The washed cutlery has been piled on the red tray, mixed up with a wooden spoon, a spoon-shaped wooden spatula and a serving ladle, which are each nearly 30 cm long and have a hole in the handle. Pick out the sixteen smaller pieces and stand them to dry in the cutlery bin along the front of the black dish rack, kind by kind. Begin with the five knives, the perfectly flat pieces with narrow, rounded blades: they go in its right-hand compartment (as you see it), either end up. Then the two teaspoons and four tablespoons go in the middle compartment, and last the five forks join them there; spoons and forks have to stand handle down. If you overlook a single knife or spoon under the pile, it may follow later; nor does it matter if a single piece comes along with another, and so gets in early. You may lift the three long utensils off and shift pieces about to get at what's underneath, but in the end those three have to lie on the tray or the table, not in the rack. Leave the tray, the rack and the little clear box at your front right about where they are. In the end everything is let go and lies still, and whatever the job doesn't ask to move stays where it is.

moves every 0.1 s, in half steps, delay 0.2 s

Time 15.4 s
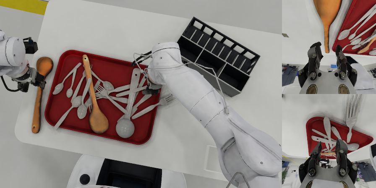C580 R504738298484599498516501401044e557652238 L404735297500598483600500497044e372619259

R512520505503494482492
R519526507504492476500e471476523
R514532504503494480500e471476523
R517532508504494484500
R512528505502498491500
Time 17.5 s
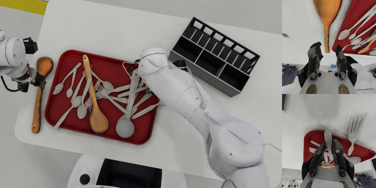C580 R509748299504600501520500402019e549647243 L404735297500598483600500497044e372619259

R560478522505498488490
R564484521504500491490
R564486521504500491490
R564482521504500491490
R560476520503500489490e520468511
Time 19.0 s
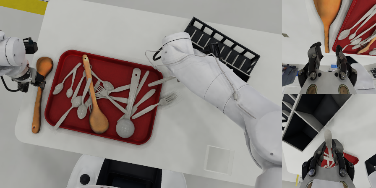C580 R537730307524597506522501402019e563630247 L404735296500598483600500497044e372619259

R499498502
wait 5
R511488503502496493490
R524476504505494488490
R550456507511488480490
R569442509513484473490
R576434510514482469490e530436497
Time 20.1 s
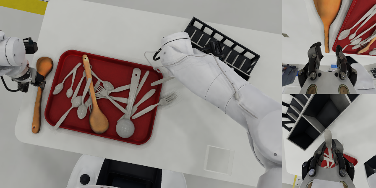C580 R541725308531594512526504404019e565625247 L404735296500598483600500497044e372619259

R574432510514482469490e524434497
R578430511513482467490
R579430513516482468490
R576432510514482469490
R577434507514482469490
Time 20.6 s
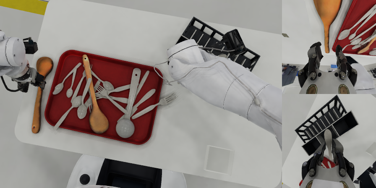C580 R560707311552580531543507410019e572612245 L404735296500598483600500497044e372619259

R575438508514482469490e515444487
R574446506512484469490e509444489
R573454508514484469490
R571468507515484471490
R562488499509486474490
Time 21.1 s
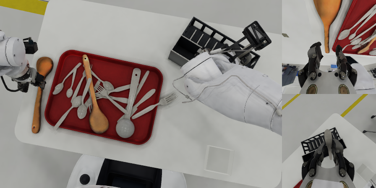C580 R578692315565558550558504419019e577603242 L404735296500598483600500497044e372619259

R553498497508488477490e498494501
R529526492504494486490e486510510
R508546485502496491490
R493562481
R490570478
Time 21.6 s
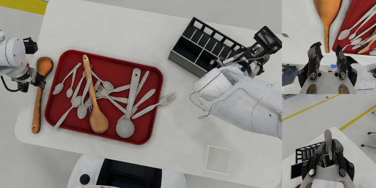C580 R587696314568544559566500425019e577605242 L404735296500598483600500497044e372619259

R488570481
R488566481
R491556482
R492546486
R497530490
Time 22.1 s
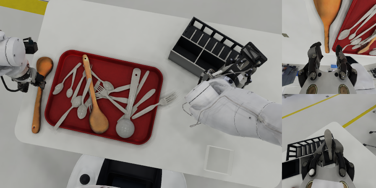C580 R584711310568544559566500425019e574615245 L404735296500598483600500497044e372619259

R498520492
R501510496500502500527e489500505
R501504498500500500527e489496505
R502500499499500498522
R502500499499500498506
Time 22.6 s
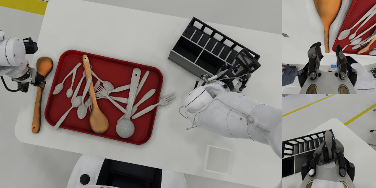C580 R583714309568544559566500425039e572619245 L404735296500598483600500497044e372619259

hold
hold
hold
R494492493
R488484487
R470462475
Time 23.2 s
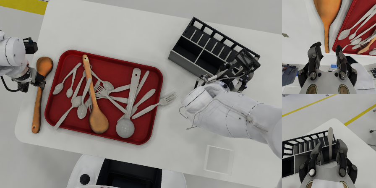C580 R583713308568543559566499425045e572616246 L404735296500598483600500497044e372619259

R460440468
R459440474
R469452480e479442508
R485474490e477460509
R492486502
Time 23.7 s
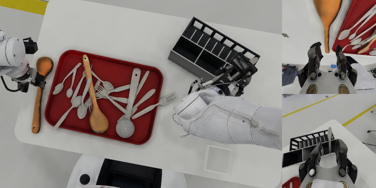C580 R576703301569544558565499424045e572610246 L404735296500598483600500497044e372619259

hold
hold
hold
R487506498495500506500
R476512495494500508500
R455520494491500513500e468488511
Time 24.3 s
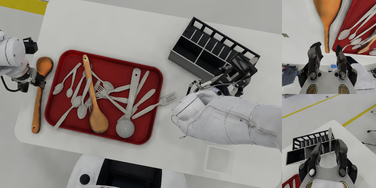C580 R575702301568545558565499424045e569606247 L404735296500598483600500497044e372619259

R440530492486500517500e461486515
R434526496486498517500
R436528495487498518500
R434532494485500519500
R433534492485500519500e476504509
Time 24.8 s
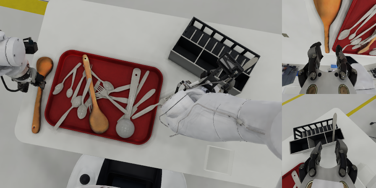C580 R561709299560560552566499425045e564605249 L404735296500598483600500497044e372619259

R431532493487500518500e475506507
R433530492487500518500
R431532493485500519500
R431532493485500519500
R431532493485500519500
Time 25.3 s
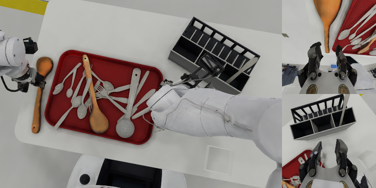C580 R543718296548577541566499425045e559608251 L404735296500598483600500497044e372619259

R433534490485500519500
R433534490485500519500e490530503
R433534490485500519500e490532503
R431532493485502519500
R431532493485500519500
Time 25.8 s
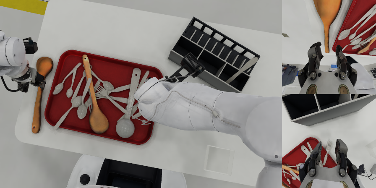C580 R526727293534589529566499425045e555614251 L404735296500598483600500497044e372619259

R438530493485500519500
R446528493485500519500
R457520496487502518500
R465516495487502518500
R472514498485500519500e490498501
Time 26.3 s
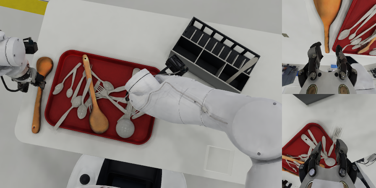C580 R514733291520596517567499425045e552618252 L404735296500598483600500497044e372619259

R477512498485500519500e486494502
R483508505488500516500
R485508504486502517500
R492506500490502509500
R494504502493502510500e488494503
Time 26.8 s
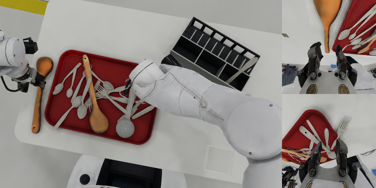C580 R507736290503600502567500426045e551619252 L404735296500598483600500497044e372619259

R487504499488500516500e486494502
R498502507494500508500
R498504507494500508500
R487508498487500514500
R494506500490500509500e484502502
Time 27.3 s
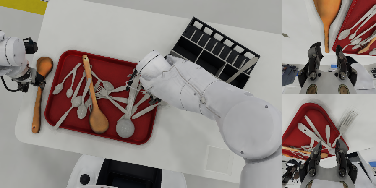C580 R504737289493600495567501426045e549620252 L404735296500598483600500497044e372619259

R496504501495500506500e482494503
R497502503495500506500
R502502506
R503502503
hold
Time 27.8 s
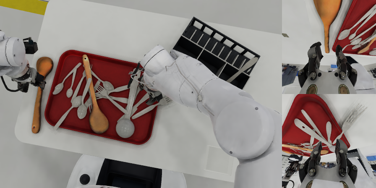C580 R503738290487598489567500425045e547621252 L404735296500598483600500497044e372619259

hold
hold
R500512500500500500488
R500524500500500500488
R499534498500500500492
R498534499
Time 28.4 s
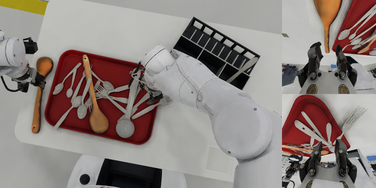C580 R503740290487598488567500425035e546623252 L404735296500598483600500497044e372619259

R498532499
R498526501
R500516500
R501512502
R501514502e485504500
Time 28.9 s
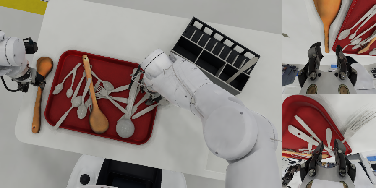C580 R503746289487598488566500425034e543629251 L404735296500598483600500497044e372619259

R500516500e485506498
R502516499
R501512502
R499510502
R499504502
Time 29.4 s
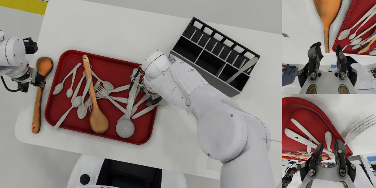C580 R503750289487598488566500425034e541631250 L404735296500598483600500497044e372619259

hold
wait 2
R500502500
R500504500
hold
hold
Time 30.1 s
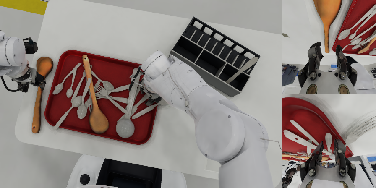C580 R503750289486598488566500425033e541632250 L404735296500598483600500497044e372619259

hold
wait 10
R501504498500500500467
R501504498500500500467
R501502498500500500479
R501502498500500500482
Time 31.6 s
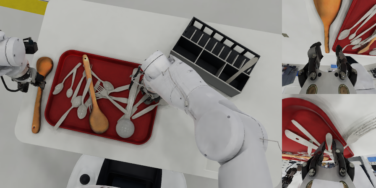C580 R503750290486598489566501425018e541632250 L404735296500598483600500497044e372619259

R501502498499500498482
R501502498499500498482
R507496496503500497490
R513490494505500494490
R528478490507500490490
R533468493511500488490
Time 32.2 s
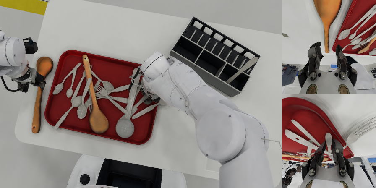C580 R504750289489599490567500425018e543629251 L404735296500598483600500497044e372619259

R547468489510500491490
R556474486508500491490
R560478483508500491490
R556480484506500492490
R535484490
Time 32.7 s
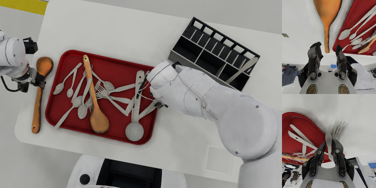C580 R518745284499600499567500426018e552618252 L404735296500598483600500497044e372619259

R531472493507502496490
R539458491510500493490
R535454492507500494490
R520458498e531466491
R509474502e521484494
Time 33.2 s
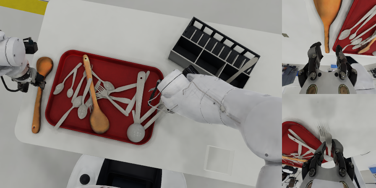C580 R526738282504600504567500426018e558611251 L404735296500598483600500497044e372619259

R499488504
R495494504
R495494504
R495494504
R495496506
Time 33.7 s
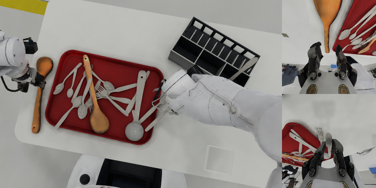C580 R528736281505600504567500426018e561608250 L404735296500598483600500497044e372619259

R499498504
R499498502
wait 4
R510490505505498496490 L512502499502502499500
R522480512510498491490 L524502495
R538464518516496485490 L544502487504502499500
R548456522522494481490 L558502485
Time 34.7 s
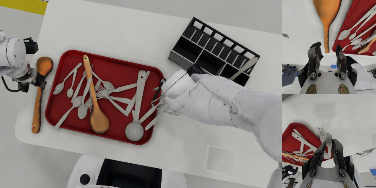C580 R530732284508599510568502426018e562605249 L407735296499599484600500497044e373620259

R540464516516496485490 L550500486502502499500
R540464516516496485490 L548500486504502499500
R547456520520494482490 L554502485
R540462518516494483490 L549502484501502498500
R540462518518494482490e514480490 L551502488504502499500
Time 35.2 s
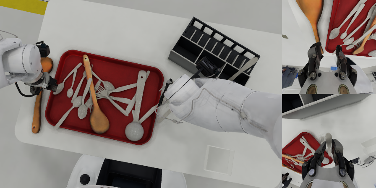C580 R540723289521594526571504429018e563598248 L417735293499599487600500496044e374621260

R547456520522494481490e518480489 L554502485504502499500
R538462516517496487490 L551502483
R540462518518496484490 L548502486504502499500
R548456522521494479490 L554502486
R540462516516494483490 L551500483501502498500
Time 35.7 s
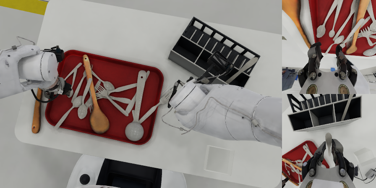C580 R550713295532584543574506433018e565592246 L428736291499600491600501496044e378623263

R540462518518494484490 L550500486504502499500
R545456520522494481490 L554502485504502499500
R542464515516496483490 L553502483
R540462518516496483490e512494492 L548502484504502499500
R546454522522494481490e516496491 L554502485
